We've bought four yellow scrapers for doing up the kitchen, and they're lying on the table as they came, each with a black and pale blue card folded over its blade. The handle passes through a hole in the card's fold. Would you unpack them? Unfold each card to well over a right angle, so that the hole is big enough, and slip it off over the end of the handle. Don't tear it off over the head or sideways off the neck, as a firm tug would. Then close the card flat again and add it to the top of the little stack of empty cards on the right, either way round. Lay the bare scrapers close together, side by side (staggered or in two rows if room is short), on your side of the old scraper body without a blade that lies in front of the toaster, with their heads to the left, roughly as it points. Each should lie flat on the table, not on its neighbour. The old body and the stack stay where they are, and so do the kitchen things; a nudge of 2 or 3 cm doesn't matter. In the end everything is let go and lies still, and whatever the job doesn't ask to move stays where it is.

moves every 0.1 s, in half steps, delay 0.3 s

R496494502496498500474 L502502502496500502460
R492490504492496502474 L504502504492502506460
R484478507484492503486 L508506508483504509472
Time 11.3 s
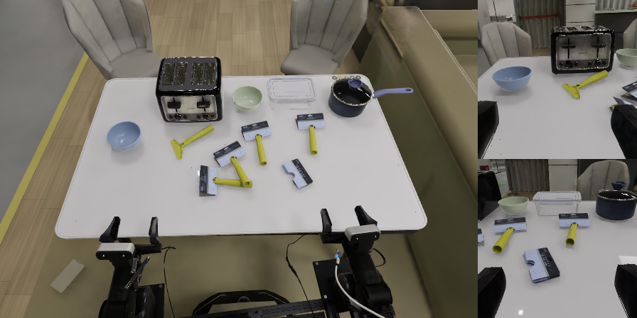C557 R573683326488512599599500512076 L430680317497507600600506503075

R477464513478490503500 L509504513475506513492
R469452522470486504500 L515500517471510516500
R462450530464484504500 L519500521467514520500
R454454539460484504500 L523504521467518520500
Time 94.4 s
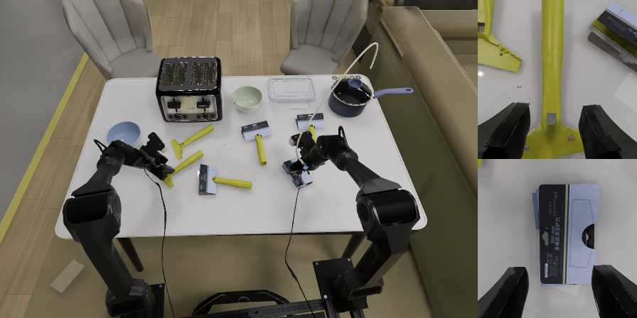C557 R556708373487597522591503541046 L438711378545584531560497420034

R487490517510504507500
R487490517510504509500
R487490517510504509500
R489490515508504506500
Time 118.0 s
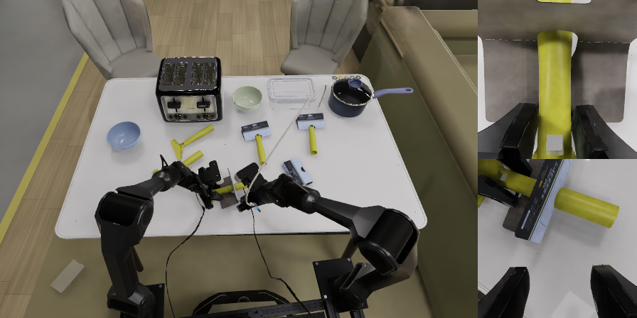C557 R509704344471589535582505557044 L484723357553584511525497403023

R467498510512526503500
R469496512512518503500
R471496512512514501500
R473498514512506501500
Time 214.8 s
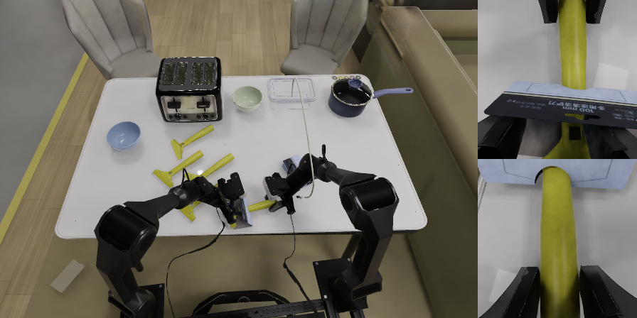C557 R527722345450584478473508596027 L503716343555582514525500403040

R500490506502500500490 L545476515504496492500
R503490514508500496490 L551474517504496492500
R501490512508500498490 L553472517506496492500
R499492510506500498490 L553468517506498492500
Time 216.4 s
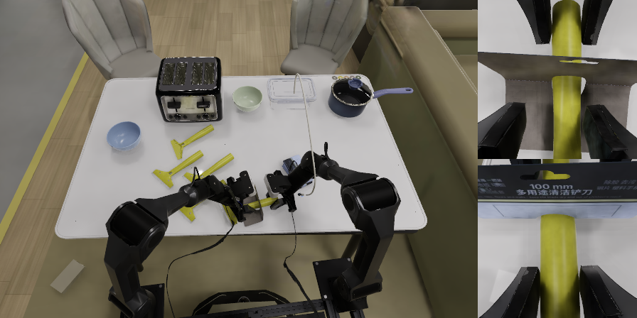C557 R528721347451585481473506596027 L508717344555582514526499403040

L488496501
L490498501
L492502502
L494506500500496500500
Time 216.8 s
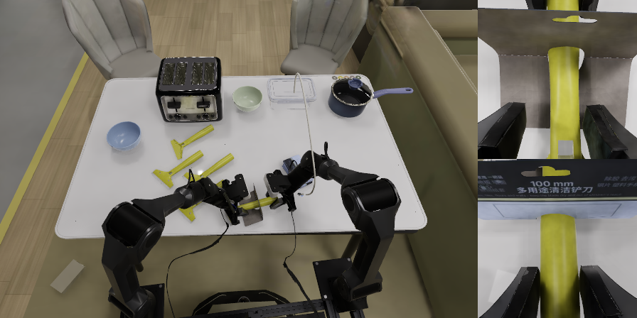C557 R528721347451585481473506596027 L505719343554583513524500403040

L496502502
L496496502
L496490502
L496494500
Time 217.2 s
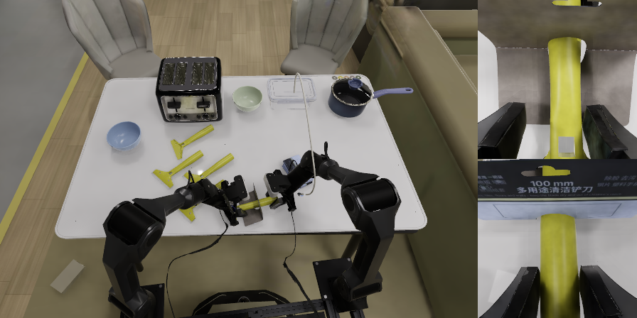C557 R528721347451585481473506596027 L504722343553584513525500403040

L496498498500498500500
L496498498
L496498498500498500460
L496496498500500500460
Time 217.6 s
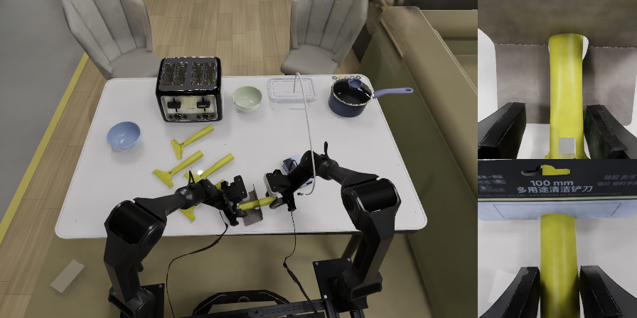C557 R528720347451585481474506596027 L504722343553584513525499403040

R500498494 L494494502502498500475
R500498494 L494494502502498500477
R500498494 L494494504502498500477
R500498494 L494494504502498500478
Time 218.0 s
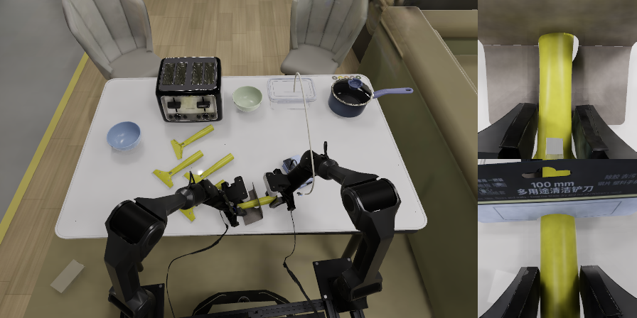C557 R528721348451585483475505597027 L505722343553584512524499403023

R500498494 L494494504
R500500494 L494494504
R500500494 L494494504
R500498494 L494496502
R502498494 L494494502
R500500494 L494494502
R500500494 L494494502
R500498494 L494496502
R502498494 L494496502
R500500494 L494496502
R500500494 L494496502
R500500494 L494496502
R502500494 L496496500
R502498494500498500518 L496496500
R500500494500498500518 L496496500
R500500494500498500516 L496496500
R502504498 L500492502
R502508500 L502492500
R502508500 L502492500
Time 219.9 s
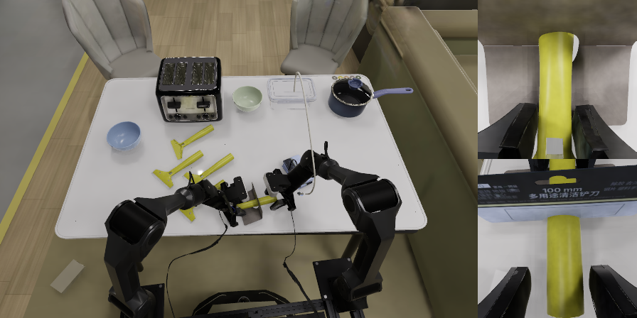C557 R527719347451585482473505596044 L504723343552584513525499403023

R502508500 L504492500
R504502500498508498500 L504492500
R504496498498514498500 L504490500
R502484498496524498500 L504492498
R502474498494534498500 L504492498
R502470496494544498500 L504492500
R500470492496548498500 L504492500
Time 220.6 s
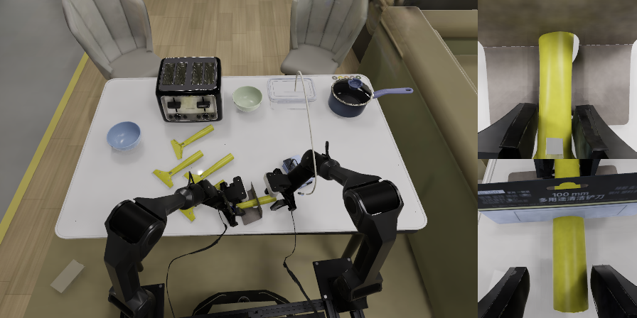C557 R528717346450585484477505597044 L503723343552584513525499403023

R501478488496552498500 L504492500
R501484486498554498500 L504492500
R503488484498556498500 L504492500
R507490488500556498500 L504492500
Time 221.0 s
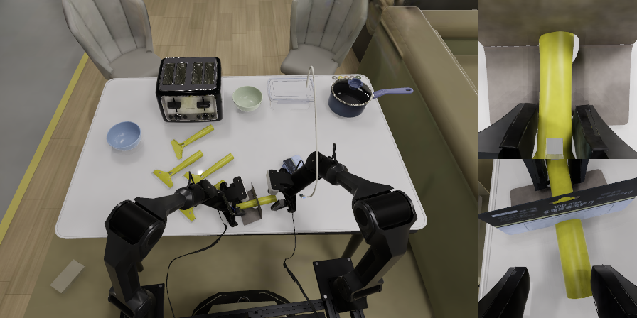C557 R528711344449585491495507600044 L503723343552584513525499403023

R509492490500556498500 L502492500
R510492493502556496500 L502494500
R510492495502558496500 L502496500
R512492499504558496500
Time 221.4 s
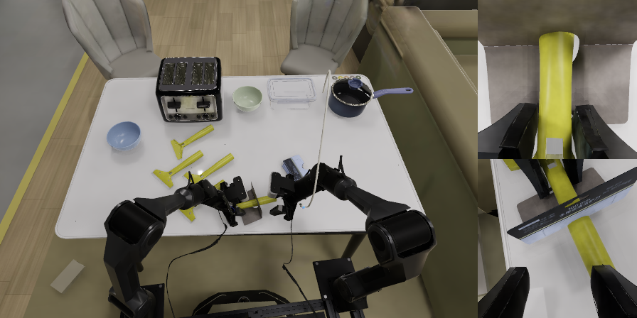C557 R529706337449586504522508597044 L504722343552584513525500403023

R510492505506556496500
R505492510508556496500
R497494518510556499500
R489494521512556501500
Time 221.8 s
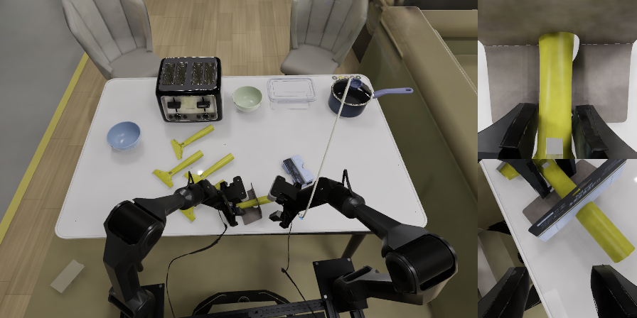C557 R530703332454587515546509588044 L504722343552584513525500403023

R481494523514552503500
R473490524516550507500
R469490522516548507500
R465488520514546507500
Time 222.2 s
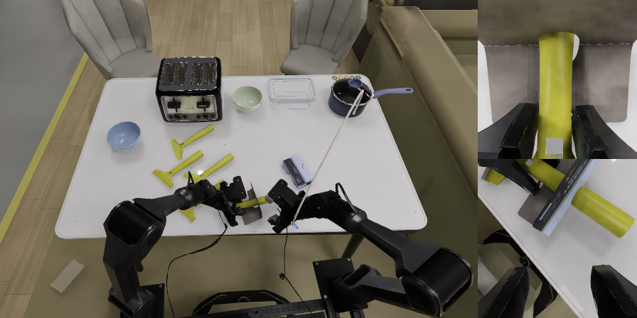C557 R530703329462589524566507575044 L504722343552584513525500403023

R461488520514542509500
R455488517514538509500
R457490522514524509500
R457492520514518509500
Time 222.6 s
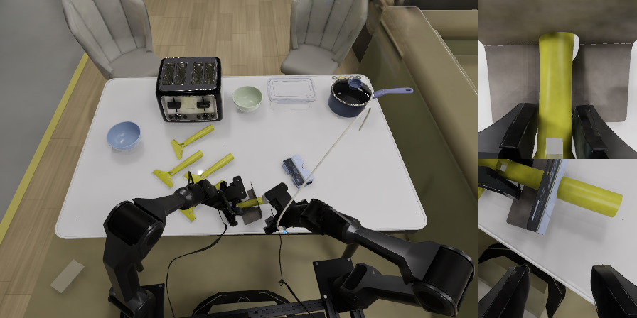C557 R529703327474590534584503554044 L504722343553584513525500403023

R457494516512516507500
R459494514512514507500
R459494516512512507500
R461496516510506507500
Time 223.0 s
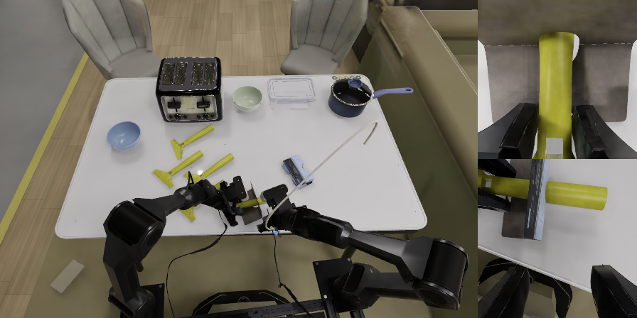C557 R527702327483589541593501537044 L504722343553584513525500403023

R463496518510502507500
R465498518510496507500
R465498518510492507500
R469494516510492509500
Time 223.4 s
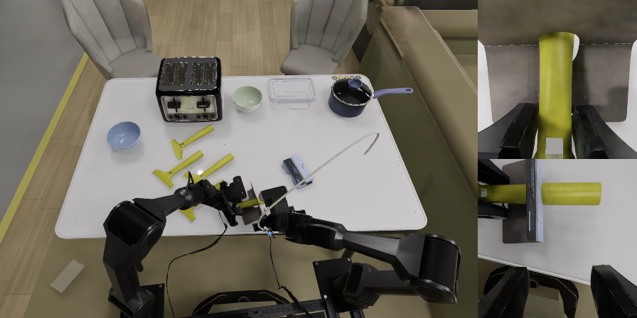C557 R527702326487589543596501528044 L504722343553584513525500403023

R471488514507496510500
R471488514507496510500
R469490514507494510500
R467492516509492511500
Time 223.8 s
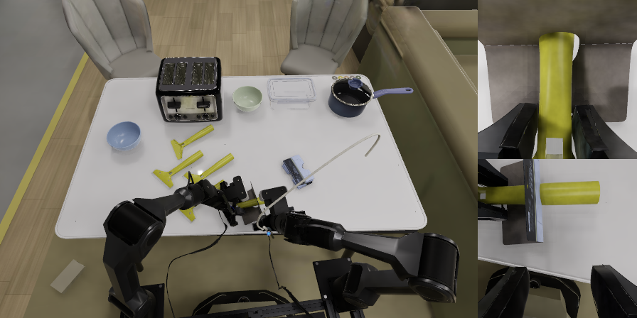C557 R527702326487589543596501526044 L504722343553584513525500403023

R467492518510492509500
R467494518510492509500
R467494518510490509500
R467494518510490509500
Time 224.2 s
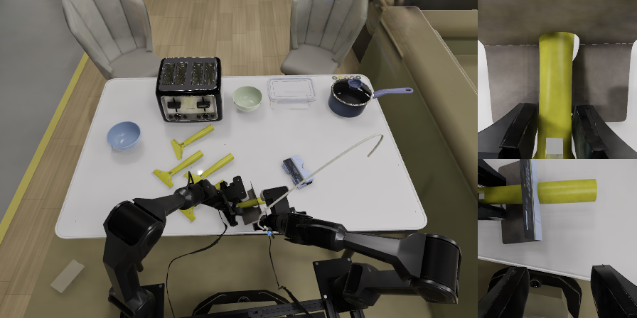C557 R527701326487589543597502525044 L504722343553584513525500403023

R465494518510490509500
R465494518510490509500
R467494518510490509500
R467494518510490509500
R465494518510490509500
R465494518510490509500
R463494522509490515500
R460494528509490521500
R456494532508488529500
R456496534508488533500
R454494533508488535500
R454490535508488535500
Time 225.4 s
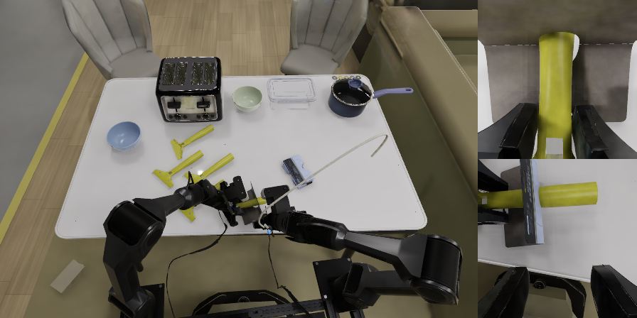C557 R526701327482588543597509523044 L504722343553584513525500403023

R452488537510490537500
R454486539512490537500
R449500553514492531500
R444510565514492527500
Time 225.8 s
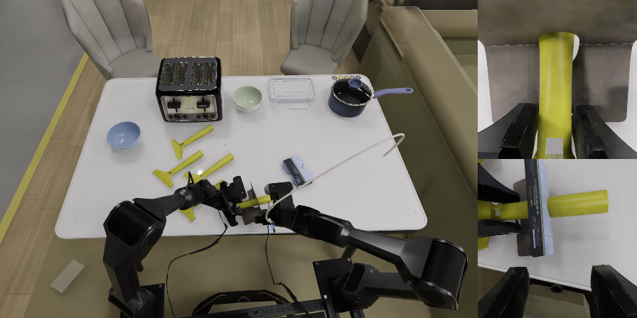C557 R525701330472587541595520523044 L504722343553584513525500403023

R448510559515492521500
R449506557515492517500
R448500559517494517500
R449496557519494517500
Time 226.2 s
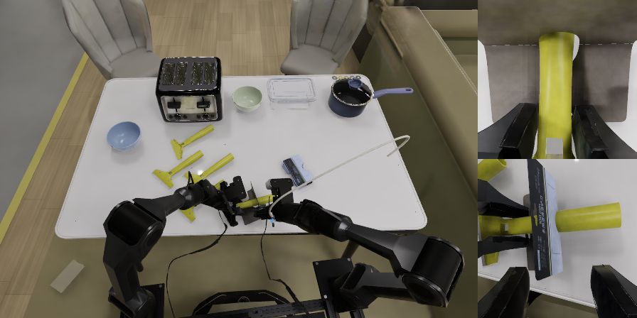C557 R522705335465584540593529522044 L504722343553584513525500403023

R449490553519494517500
R453488549519494517500
R455484543519492517500
R458480538517492517500
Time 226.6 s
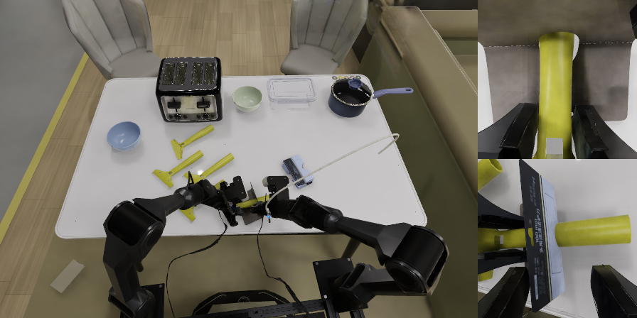C557 R520708339464584541593529522044 L504722343553584513525500403023

R464480528515492515500
R469482522513494513500
R475486519511496511500
R477488515510496509500
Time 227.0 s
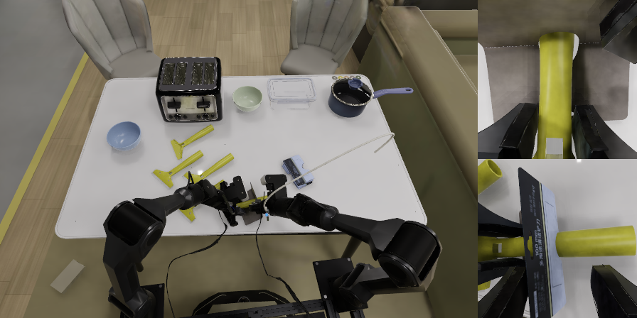C557 R519709340464584540593529523044 L504722343553584513525500403023

R479488513510494509500
R477486515512494509500
R473484518513494511460
R471482520515494513460
